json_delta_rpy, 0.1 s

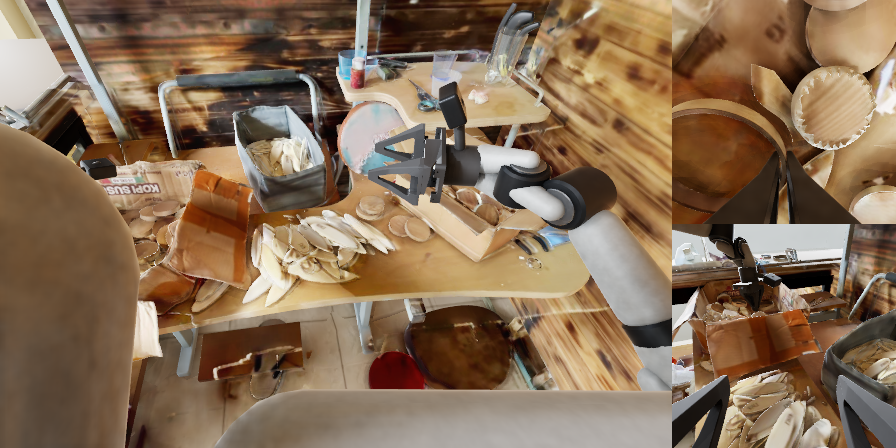R 474 -7 198, 22 97 -10, 98 -22 0, 69. L 482 514 28, 10 -13 -99, -66 -75 4, 5. Base. Camera 65 61 483, 70 -1 -71, 0 -100 1

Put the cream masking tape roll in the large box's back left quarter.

{"left": {"grip": 0.20}}
